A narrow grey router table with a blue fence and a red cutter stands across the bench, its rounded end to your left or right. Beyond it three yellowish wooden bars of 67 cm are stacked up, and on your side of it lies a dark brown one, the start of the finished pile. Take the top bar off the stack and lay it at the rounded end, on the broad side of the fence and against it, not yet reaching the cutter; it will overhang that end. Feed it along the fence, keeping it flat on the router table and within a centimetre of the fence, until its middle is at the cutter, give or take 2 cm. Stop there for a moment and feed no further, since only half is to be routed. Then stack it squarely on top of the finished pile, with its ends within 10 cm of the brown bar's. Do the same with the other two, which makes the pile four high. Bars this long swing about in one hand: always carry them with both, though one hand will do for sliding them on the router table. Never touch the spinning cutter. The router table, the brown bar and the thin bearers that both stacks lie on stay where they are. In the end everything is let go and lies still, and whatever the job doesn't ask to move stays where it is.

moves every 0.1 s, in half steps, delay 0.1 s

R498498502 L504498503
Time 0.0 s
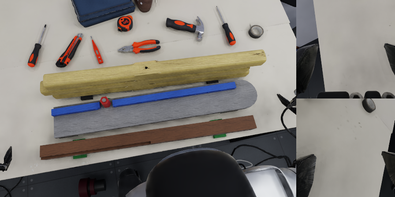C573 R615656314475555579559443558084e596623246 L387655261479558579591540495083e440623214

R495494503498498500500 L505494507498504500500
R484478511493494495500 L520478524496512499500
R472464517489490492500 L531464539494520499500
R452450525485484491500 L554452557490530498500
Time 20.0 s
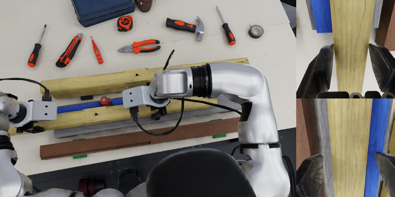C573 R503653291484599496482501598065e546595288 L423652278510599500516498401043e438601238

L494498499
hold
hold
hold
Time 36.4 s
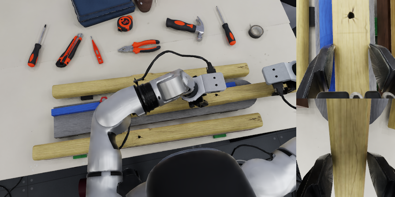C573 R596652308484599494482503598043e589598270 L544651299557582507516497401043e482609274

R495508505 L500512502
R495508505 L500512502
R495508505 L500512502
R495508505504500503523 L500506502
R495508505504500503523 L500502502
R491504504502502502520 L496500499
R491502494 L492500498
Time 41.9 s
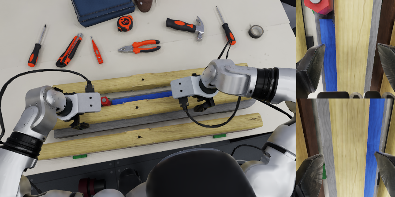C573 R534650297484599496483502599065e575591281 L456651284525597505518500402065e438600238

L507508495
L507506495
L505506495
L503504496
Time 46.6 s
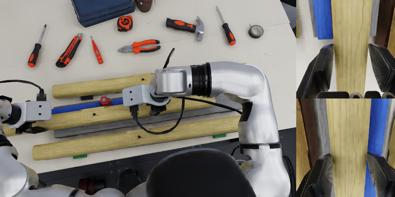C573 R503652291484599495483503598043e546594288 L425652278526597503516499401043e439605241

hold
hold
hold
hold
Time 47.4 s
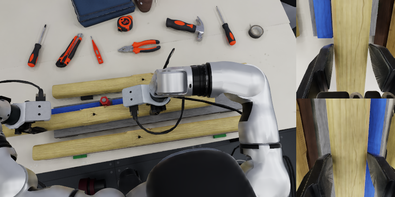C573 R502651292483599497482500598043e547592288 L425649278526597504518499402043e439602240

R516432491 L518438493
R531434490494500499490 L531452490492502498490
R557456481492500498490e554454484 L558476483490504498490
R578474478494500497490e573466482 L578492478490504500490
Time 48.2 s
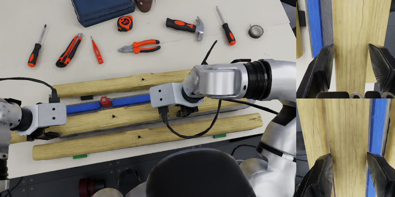C573 R522637286482598497483500599043e566582282 L445637272529596505519500402043e439593225

R577506438496500497490 L576506454497508507490
R559512446e552494455 L558508462497508507490
R533522466e525496476 L531518477499506506490
R516530479 L514526489499504506490
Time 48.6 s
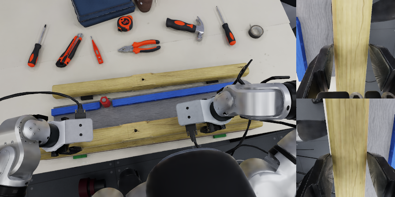C573 R535638277483598498484499599043e579582274 L458638264528596504517499402043e439595217

R507530487 L503526494499504506490
R502522488 L500520498499504504490
R502514492 L500514500499506504490
R502510492 L500510500497506504490
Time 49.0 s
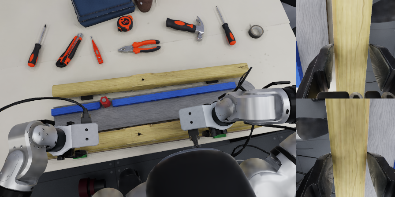C573 R537641276483599498484499599043e580582273 L459641263528596504518499402043e440596216

R499508494 L498506500497506504490
R499506494 L498504502499506504490
R501506494 L498504502499506504490
R502504492 L500504502499504504490
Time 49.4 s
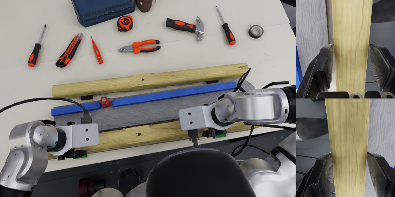C573 R537642276483599498484499599043e580583273 L459642263528596504517499402043e440596216

R502504492
R501504494
R501502496
hold
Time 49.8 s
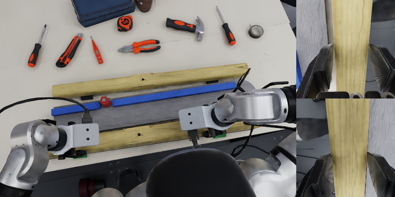C573 R537642276483599497484500599043e580583273 L459642262527596503517498401043e440596217

hold
hold
hold
hold
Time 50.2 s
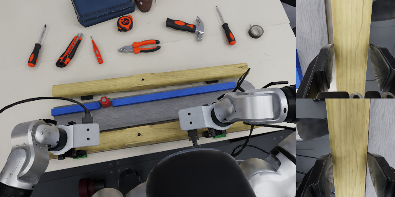C573 R537642276483599497484500599043e580583274 L459642263526596503516498401043e440596217

R500500498498500500520 L500500500500500500519
R500500498498500500520 L500500500500500500519
R500500500500500500517 L500500498498500500517
hold
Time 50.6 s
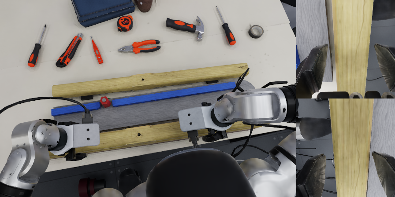C573 R537642275484599495484502599061e580583274 L459642263526597503516499401060e440596217

hold
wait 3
L500498500
R500490500 L500488500
R500478500 L500478502
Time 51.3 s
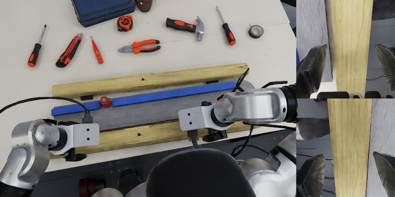C573 R536642275484599496484501599062e580582274 L459642263526597502516498401061e439595217

R500462500 L502462502
R500454502 L502454500
R500458502 L502458502
R501466506 L503466505
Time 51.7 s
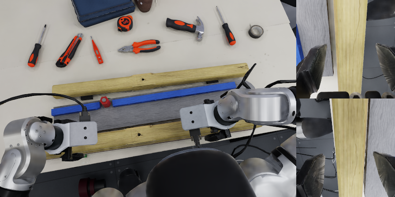C573 R537636274484599495484503599062e581580272 L459635263525597503516499401061e439595218

R502478529 L514480521503500496500
R503488549e500498498 L523490537503500493500
R504494586506502499494e499506506 L540496567504500489500
R507498611508502500494 L550498587503498486500
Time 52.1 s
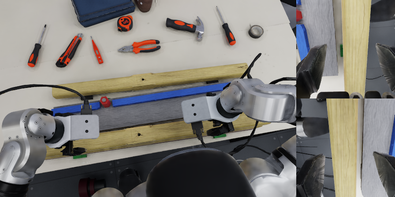C573 R537633279483598494484503599061e581580272 L461633267527596503514499401061e439593223

R511500631508502500500 L560500601503496482500
R512498637510500500500 L560498610506494481500
R514514639510500500500 L559496613506494481500
R516530638508500500500 L561490618510496480500e536512599
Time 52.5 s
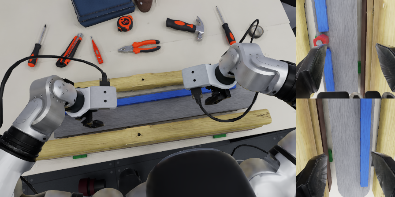C573 R538634299483598495485502599056e578583276 L472634284534594502513497401061e443588241

R515558623508500500500 L561502618510496480500e541528594
R513576609510500500500 L561510618512496480500
R509572579510500500500 L552534612515496485500
R505558558510500500500 L541560602513496486500
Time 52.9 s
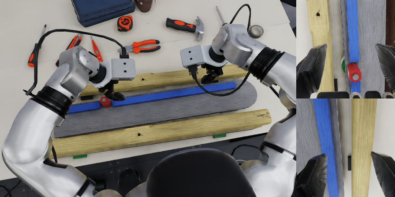C573 R540647318483598496485502599056e571591283 L484639303544590502512497401061e451593259

R502530533508500502500 L524566576512496490500
R500512518506500501500 L511558559513496494500
R500498512 L497530536511496498500
R498494508 L496512522508498500500
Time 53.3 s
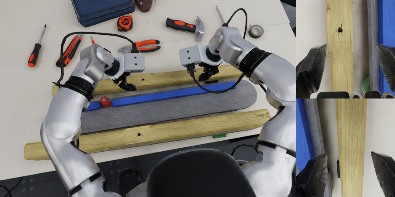C573 R540655322483598498486500599056e568596286 L490653313549587505513498401061e459603267

R499494506 L493494515508498502500
R499494506 L498492510506500501500
R499494506 L498490508
R499492506 L498490508
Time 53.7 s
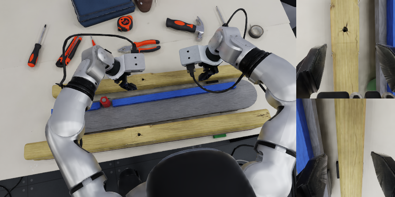C573 R540655323483598498486499599056e568596286 L490655315549587506514499401061e460605268

R497492504 L497490507
R497494504 L497490507
R497494504 L499490506
R498496502 L499490504
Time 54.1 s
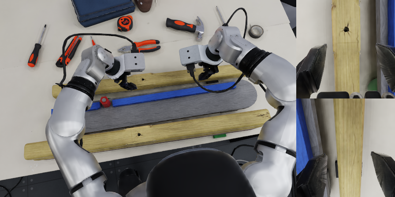C573 R540654323483598499485499599056e568596286 L490654315549587507514500401061e460605268

R498496502 L500494502
hold
hold
hold
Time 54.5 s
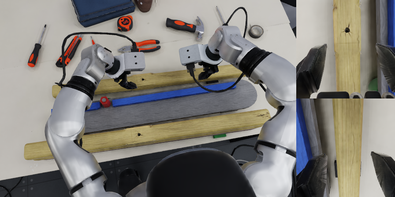C573 R540654323483598499485498599056e568596286 L490654316549587508513501401061e460604268

hold
R500504500 L500504500500500500496
R500508500 L500506502
R500524500496500499500 L500522502496500499500
R500538500 L498538500
R502546500494500499500 L498546500494500499500
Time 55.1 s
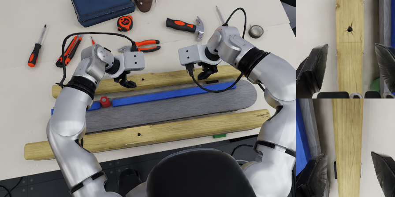C573 R539656323483598499485499599056e567597286 L490655316549587508514501401058e461606269

R504544501 L496544499
R504536501 L498536500
R506530499 L496530499
R504520499 L500520498
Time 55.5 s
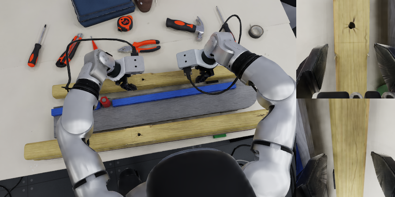C573 R539663324482598497485500599056e565601287 L490662317550586507514500401058e463610270

R504516499 L499514496
R504510499498500500460 L499510496498502502460
R505508497496502497460 L501510496496502501460
R505508497498502498460 L499508496498500502460
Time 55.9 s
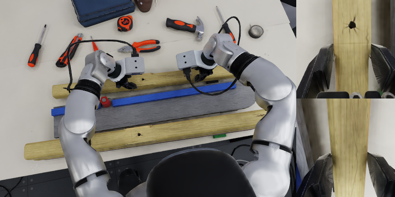C573 R539664324482598497485500599043e565602287 L490663317550586506514499401043e464611270

R505508497498500498460 L497508495498500502460
R503508494498500500460 L499508496498500502460
R505506497 L497508495498500502460
R503502496 L499502496
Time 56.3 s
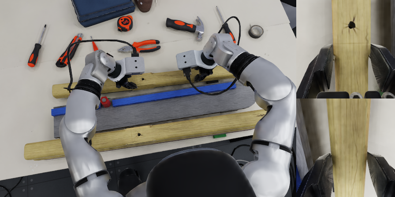C573 R539664324482598497485500599043e565602287 L490663317550586506513499401043e464611270

R503496496 L499496496
R503474496 L497474495
R503450496 L498452498
R502428498 L498428500
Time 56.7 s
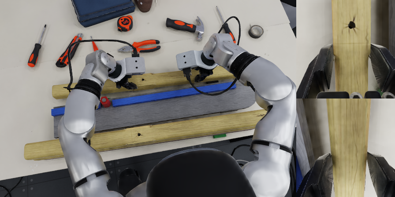C573 R539662323483598496485502599043e565601287 L490662316549587505513498401043e464610270

R502416502 L497416504
R502416500 L498414502
R502416500 L498414502
R502420502 L498418502
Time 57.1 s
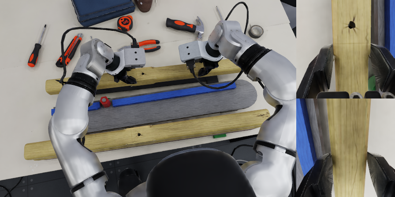C573 R539650323483598496485502599043e566594286 L490649316548587505513498401043e462603269

R502422502 L498422502
R504442503 L498442502
R504460503 L497460504
R504476503 L497476504
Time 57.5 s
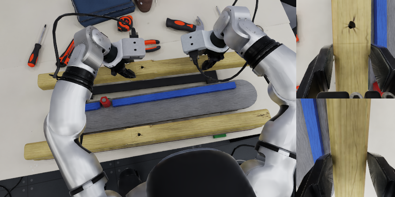C573 R539640323483598495485503599043e566590285 L490639316548588504513498401043e463597269

R503480505 L497480504
R503484507 L497482506
R503484507 L497484506
R503484507 L497484506
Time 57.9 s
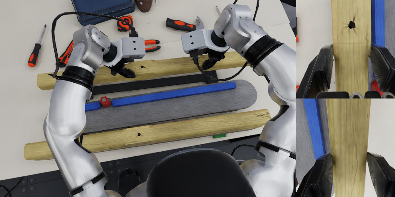C573 R539639323483598494485503599043e566589285 L490639316548588504513497401043e463597269

R503486507 L497484506
R503490505 L497488504
R504494503 L498490502
R504496503 L498494502
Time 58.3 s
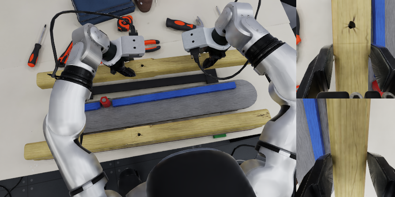C573 R539637324483598496485502599043e566589285 L490637316549587505513498401043e463596269

hold
hold
hold
hold
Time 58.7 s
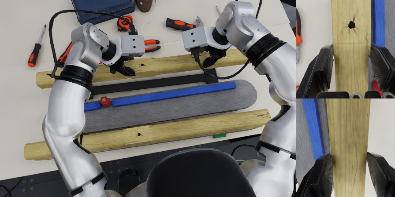C573 R539637324482598496485501599043e566588285 L490637316549587506513499401043e463596269

R509502498 L503500496
R513502494 L509500494
R541502479 L537500479
R565502468 L562500465
R598506448498498498490 L599504444498498500490
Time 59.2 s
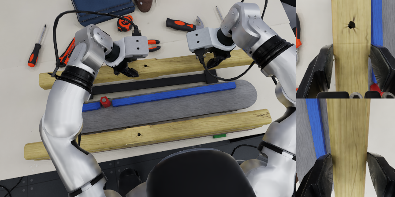C573 R543636322481598497485500599043e570588282 L494636315550587506513500401043e462595268

R618510437 L617506431
R629510432499494496490 L631506424496496501490
R631510434499494494490 L633506426495494503490
R630512448497494495490 L630506438495494503490
